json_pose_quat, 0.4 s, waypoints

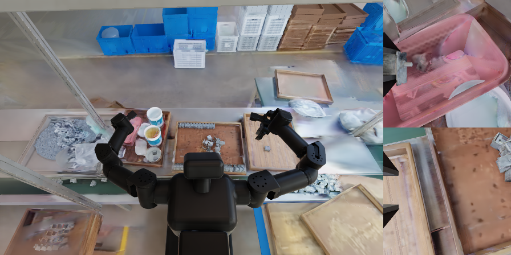R 443 -398 216, -7 22 -97, 95 -27 -13, 39. L 543 575 143, 28 29 -91, -58 -71 -41, 25. Camera -198 20 1274, 56 3 -83, 1 -100 -2
{"right": {"position": [0.443, -0.398, 0.216], "rotation": [0.111, -0.797, -0.593, -0.041], "gripper": 0.039}, "left": {"position": [0.543, 0.575, 0.143], "rotation": [0.190, -0.920, 0.331, -0.086], "gripper": 0.025}}

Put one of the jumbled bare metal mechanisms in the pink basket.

{"right": {"position": [0.442, -0.399, 0.216], "gripper": 0.038}, "left": {"position": [0.542, 0.575, 0.106], "rotation": [0.189, -0.921, 0.330, -0.085], "gripper": 0.014}}
